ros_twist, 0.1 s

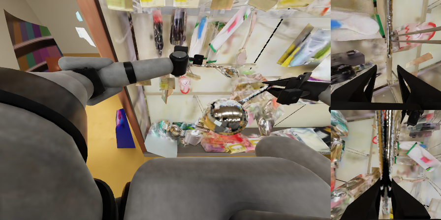R 408 -357 86, 84 45 -31, 28 14 95, 18. L 638 -25 109, 91 -15 -39, -39 9 -92, 48. Base. Camera 65 61 289, 70 0 -71, -1 -100 0

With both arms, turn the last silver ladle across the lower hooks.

right_twist: {linear: {x: 0.000, y: 0.000, z: 0.000}, angular: {x: 0.00, y: 0.00, z: 0.00}}
right_gripper: {position: 0.000}
left_twist: {linear: {x: 0.110, y: -0.010, z: -0.106}, angular: {x: -0.02, y: 0.10, z: 0.04}}
left_gripper: {position: 0.049}
cmd_vel: {linear: {x: 0.000, y: 0.000}, angular: {z: 0.00}}
